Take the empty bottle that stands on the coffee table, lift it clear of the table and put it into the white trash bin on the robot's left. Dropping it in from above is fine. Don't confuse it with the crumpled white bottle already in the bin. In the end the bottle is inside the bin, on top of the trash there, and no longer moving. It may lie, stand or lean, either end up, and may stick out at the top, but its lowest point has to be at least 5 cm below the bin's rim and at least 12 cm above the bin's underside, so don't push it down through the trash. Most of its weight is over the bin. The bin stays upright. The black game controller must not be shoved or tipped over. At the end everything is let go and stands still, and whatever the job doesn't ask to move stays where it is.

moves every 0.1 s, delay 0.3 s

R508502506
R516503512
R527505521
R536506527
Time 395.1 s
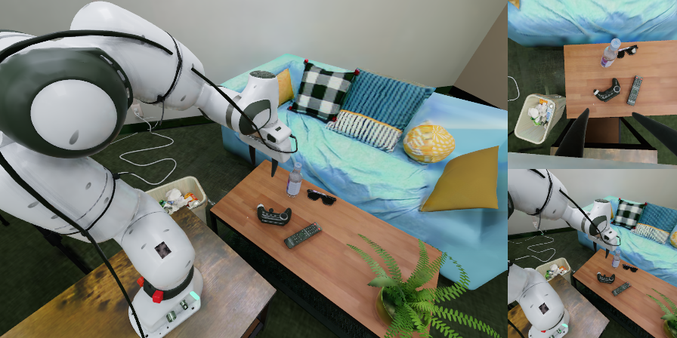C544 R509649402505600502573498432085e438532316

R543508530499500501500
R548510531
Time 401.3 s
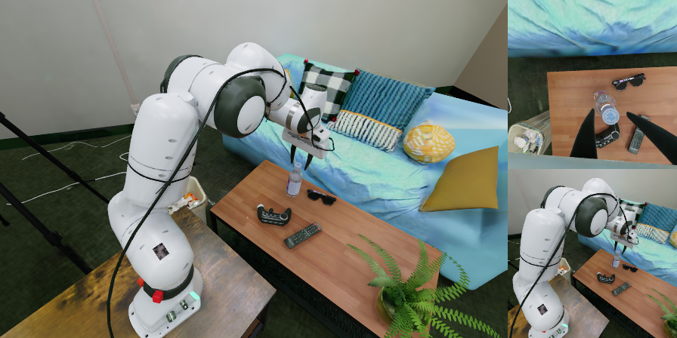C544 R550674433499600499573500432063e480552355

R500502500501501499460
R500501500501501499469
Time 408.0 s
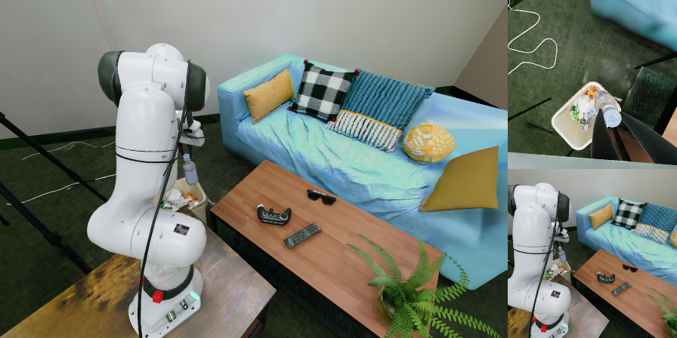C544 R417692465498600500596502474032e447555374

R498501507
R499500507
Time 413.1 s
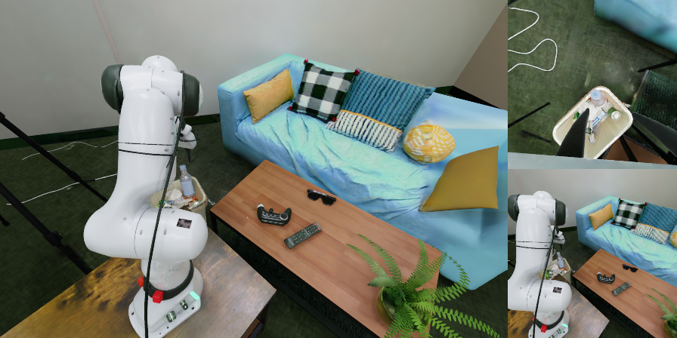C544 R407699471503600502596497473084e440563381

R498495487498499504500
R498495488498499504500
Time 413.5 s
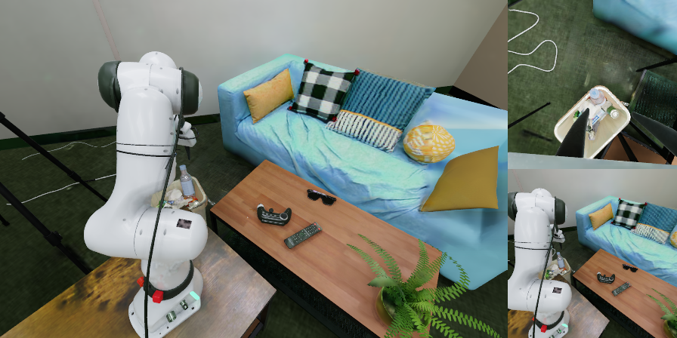C544 R408697470503600501596497473084e441561380

R497494490498499504500
R497494490498499504500
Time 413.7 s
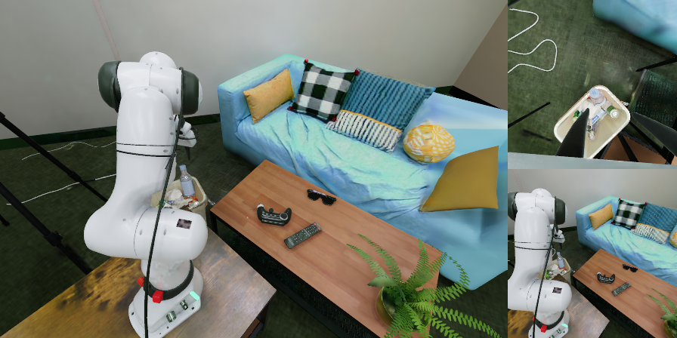C544 R407697470503600501596497473084e441561380

R497494490498499504500
R497494490498499504500
R499494491499499503500
R501494493
R501496495
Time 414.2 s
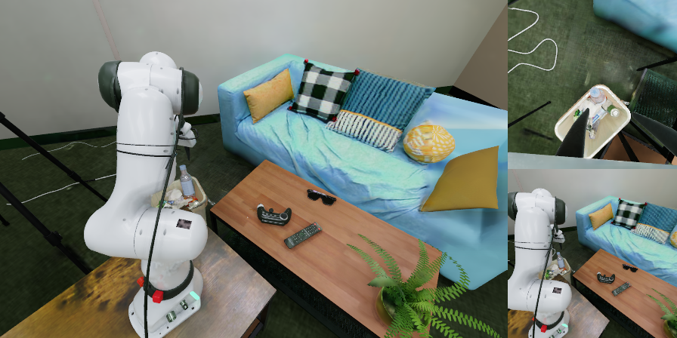C544 R407697469501600500596499473084e441561379

R500498497
R499499498
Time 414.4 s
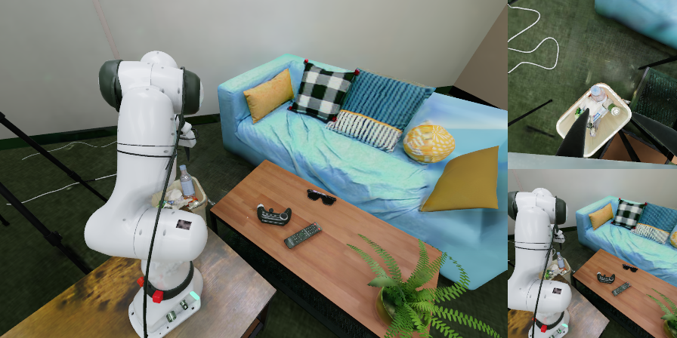C544 R407696468500600499596499473084e442560379

hold
hold
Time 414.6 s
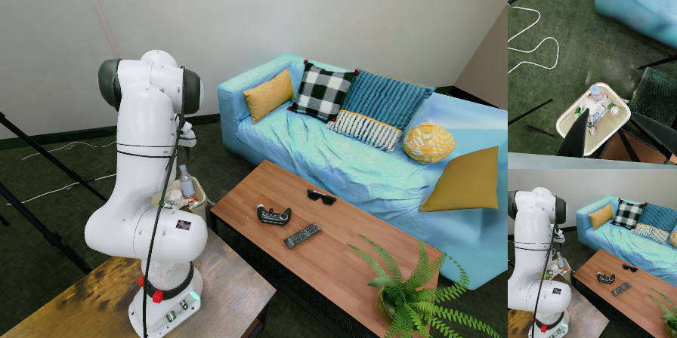C544 R407696468500600499596499473084e442560378

hold
hold
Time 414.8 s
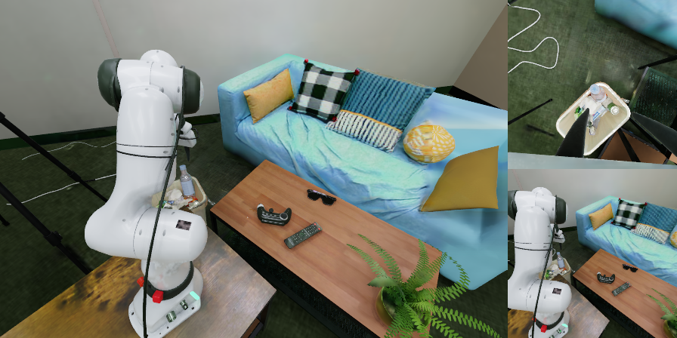C544 R407696468500600499596499473084e442560378

hold
hold
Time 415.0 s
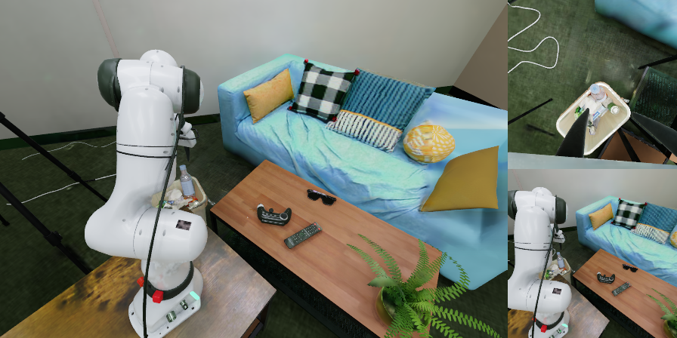C544 R407695467500600499596499474084e442559378

hold
hold
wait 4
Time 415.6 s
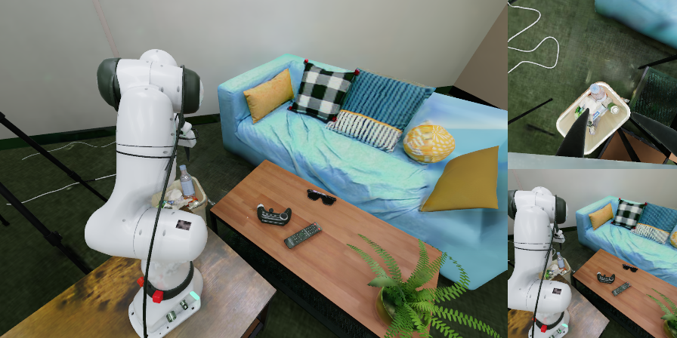C544 R407695468500600500596500474084e442559378

hold
hold
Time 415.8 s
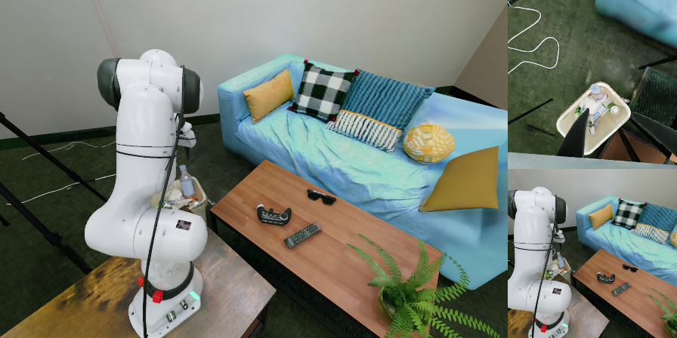C544 R407696468500600500596500473084e442559378

hold
hold
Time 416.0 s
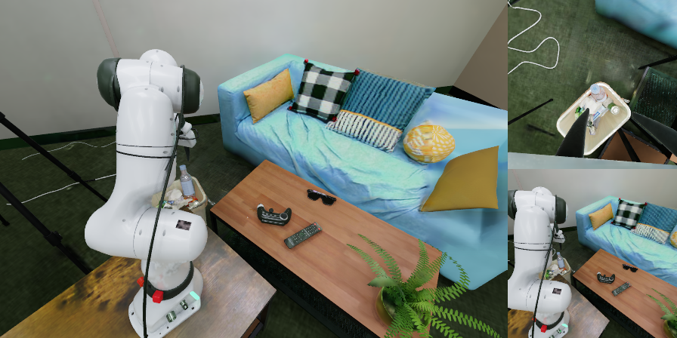C544 R407696468500600500596500473084e442559378

hold
hold
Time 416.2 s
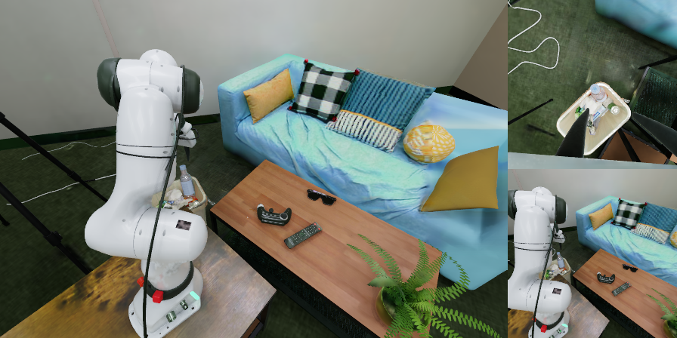C544 R407696468500600500596500473084e442559378

done
